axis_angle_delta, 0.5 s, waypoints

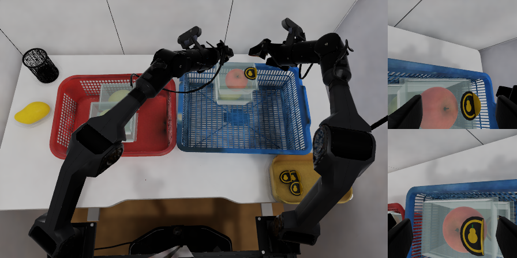R 495 -265 233, 48 53 -70, 2 -81 -59, 76. L 492 -138 236, 51 -66 -55, -12 -69 72, 65. Camera -21 -21 902, 39 -4 -92, -3 -100 3

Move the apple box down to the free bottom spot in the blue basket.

right position: -1.3 0.4 -1.8; rotation: 0.44 0.83 0.34 5.7; gripper: 7.7
left position: -0.3 0.5 -2.2; rotation: 0.42 0.91 0.00 4.0; gripper: 6.3
